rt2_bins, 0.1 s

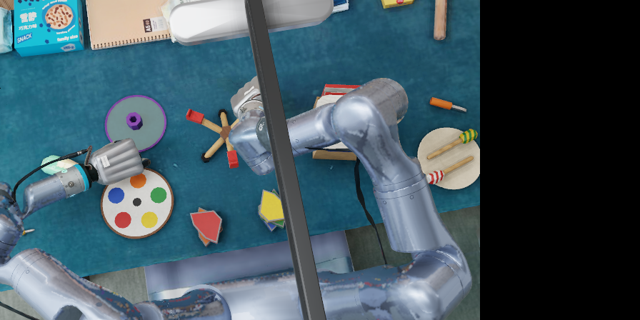R 375 -66 156, -37 -23 -90, 88 24 -42, 31, tips -10 101 120, -23 124 146, -30 85 92, -45 83 82, -60 78 70. L 371 257 29, 17 4 -98, 20 -98 0, 73, tips 0 80 131, 13 141 146, 19 66 66, 34 65 59, 50 71 53. Camera -5 43 1221, 28 -4 -96, -15 -99 0

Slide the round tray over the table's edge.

0 128 128 128 128 128 128 156 128 128 128 128 128 128 128 128 128 128 128 128 128 128 128 128 128 125 128 128 128 40 128 128 128 128 128 128 128 128 128 128 128 128 128 128 128
